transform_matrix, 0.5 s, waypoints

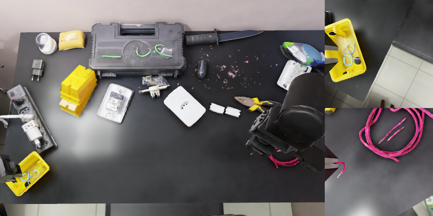R 269 -250 86, 0 0 -100, -84 55 0, 2. L 193 408 99, 0 0 -100, -42 91 0, 12. Camera 150 6 862, 28 0 -96, -1 -100 0
right matrix: -0.549 -0.836 -0.001 0.269 -0.836 0.549 0.004 -0.250 -0.003 0.003 -1.000 0.086; gripper: 0.002
left matrix: -0.908 -0.419 0.002 0.193 -0.419 0.908 -0.003 0.408 0.000 -0.004 -1.000 0.099; gripper: 0.012

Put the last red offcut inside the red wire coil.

right matrix: -0.510 -0.860 0.000 0.268 -0.860 0.510 -0.005 -0.380 0.005 -0.002 -1.000 0.066; gripper: 0.000
left matrix: -0.908 -0.420 -0.001 0.192 -0.420 0.908 0.000 0.407 0.001 0.001 -1.000 0.098; gripper: 0.013
